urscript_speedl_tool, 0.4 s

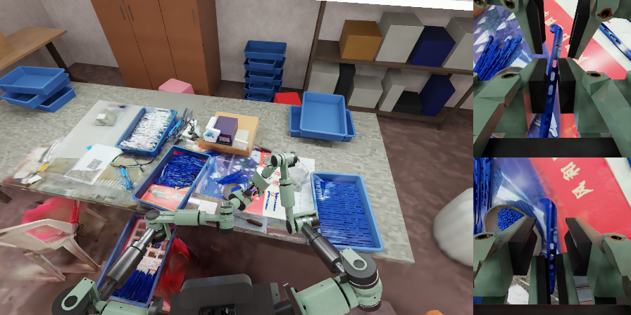R 59 1096 708, -27 95 16, 60 29 -74, 26. L 32 1092 682, 29 71 64, 72 28 -64, 9. Camera 1181, -2 76 66, 100 3 0

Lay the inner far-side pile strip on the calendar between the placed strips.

speedl(in_tool([-0.001, 0.001, 0.005, 0.01, 0.00, 0.01]), a=5) # right
rq_move(255) # right
speedl(in_tool([0.000, -0.003, -0.003, -0.01, 0.02, 0.00]), a=5) # left
rq_move(255) # left
